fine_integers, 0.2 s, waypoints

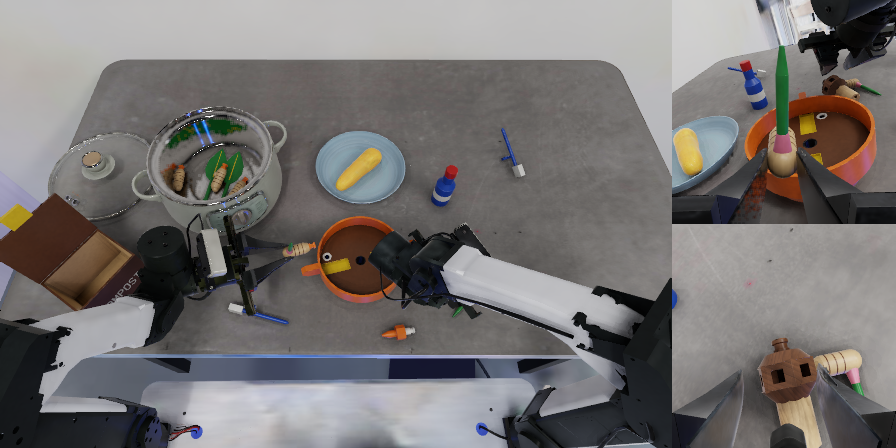R 269 -211 70, 46 -50 -73, -84 -52 -18, 44. L 272 86 129, 32 -94 -15, -93 -27 -25, 18. Camera -3 3 739, 47 0 -88, -2 -100 0
26852,-21104,7037,23586,-14212,10369,4409,27235,8639,12891,14661,-13714,15160,1847

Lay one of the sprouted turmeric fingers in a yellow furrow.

25811,-19361,9130,24122,-14848,9347,4394,27264,8634,12894,14659,-13722,15158,0
